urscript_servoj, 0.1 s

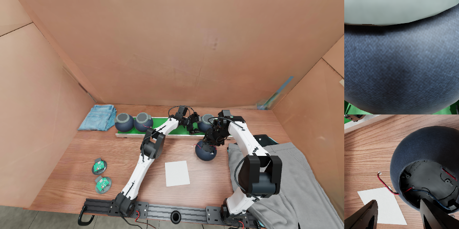R joints 2 101 83 -67 -24 15, 342 -165 152, 7 40 -91, -19 -89 -40, 44. L joints -25 153 127 -20 47 42, 514 -142 69, 10 -87 -49, -99 -7 -8, 94. Camera -46 13 850, 64 5 -76, 6 -100 -1
servoj([0.0405, 1.7642, 1.4486, -1.1695, -0.4165, 0.2681]) # right
rq_move(136) # right
servoj([-0.4422, 2.6734, 2.2181, -0.3486, 0.8237, 0.7342]) # left
rq_move(0) # left

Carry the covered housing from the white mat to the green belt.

servoj([0.0414, 1.7642, 1.4486, -1.1702, -0.4140, 0.2688]) # right
rq_move(137) # right
servoj([-0.5050, 2.6914, 2.2479, -0.3156, 0.8265, 0.6891]) # left
